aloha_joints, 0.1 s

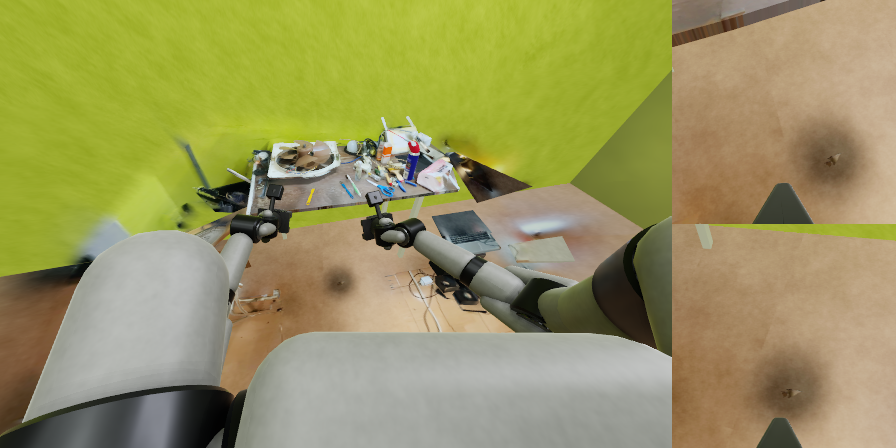R joints -18 23 -41 -89 40 27 19, 603 -45 144, 74 27 -61, 34 -94 -1, 0. L joints 0 26 -2 -106 21 44 -6, 613 240 161, 77 -16 -62, -20 -98 0, 0. Torso joints 705. Base. Camera 63 59 702, 69 1 -72, 1 -100 0
[0.008, 0.460, -0.043, -1.854, 0.366, 0.766, -0.106, 0.00, -0.322, 0.398, -0.707, -1.558, 0.704, 0.465, 0.334, 0.00, 0.705, 0.000, 0.000, 0.000]

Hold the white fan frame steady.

[0.008, 0.460, -0.043, -1.854, 0.367, 0.766, -0.106, 0.00, -0.322, 0.398, -0.707, -1.558, 0.704, 0.466, 0.334, 0.00, 0.705, 0.010, 0.002, 0.000]
